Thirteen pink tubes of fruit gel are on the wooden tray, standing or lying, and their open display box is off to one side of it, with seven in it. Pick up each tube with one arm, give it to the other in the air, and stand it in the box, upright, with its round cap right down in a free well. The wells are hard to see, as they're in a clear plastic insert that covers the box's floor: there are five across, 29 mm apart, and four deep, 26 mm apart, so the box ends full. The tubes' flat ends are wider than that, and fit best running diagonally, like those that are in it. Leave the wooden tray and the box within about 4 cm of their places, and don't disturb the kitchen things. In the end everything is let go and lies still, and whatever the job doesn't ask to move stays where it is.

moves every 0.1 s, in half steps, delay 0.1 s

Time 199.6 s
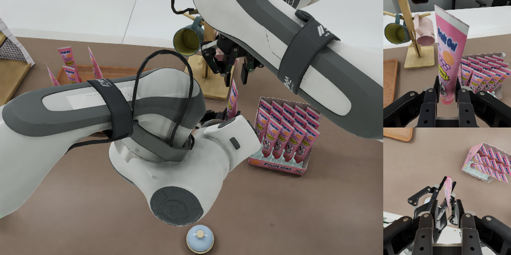C555 R520625362501600500599499516030e579584263 L522654365531550581593499464024e408576266

R500528503
R500526503
R500528503
R499528501
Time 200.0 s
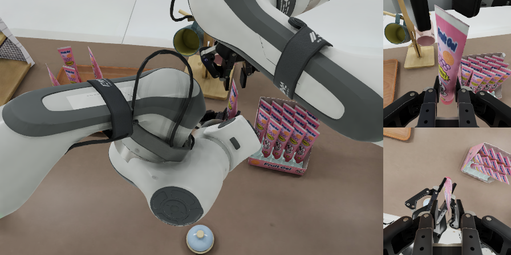C555 R520628362502600500599498516030e579584263 L522654365531550581593499464024e408576266

R500526500500496503500
R500522497500496503500
R500516497500496503482
R500512497502496504482
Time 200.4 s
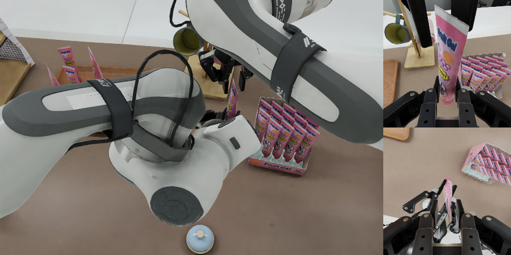C555 R520631362503600500599498517030e579584263 L522654365531550581593499464024e408576266

R501508496502496504483
R503506497502496504500
R503506494499496504500
R503504494499496504500
